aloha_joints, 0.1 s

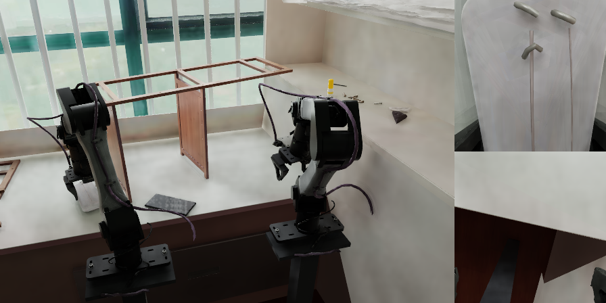R joints -15 55 38 -60 -6 -26, 170 -266 114, 22 5 -97, 21 -98 0, 89. L joints 17 124 83 -47 -1 1, 381 361 12, 3 2 -100, 28 -96 -1, 68. Camera -728 187 728, 85 -23 -48, -26 -96 0
[0.304, 2.158, 1.441, -0.815, -0.009, 0.020, 0.76, -0.253, 0.968, 0.656, -1.051, -0.104, -0.456, 0.99]

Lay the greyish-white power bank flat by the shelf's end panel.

[0.304, 2.158, 1.441, -0.815, -0.009, 0.020, 0.30, -0.253, 0.968, 0.656, -1.051, -0.104, -0.456, 1.00]
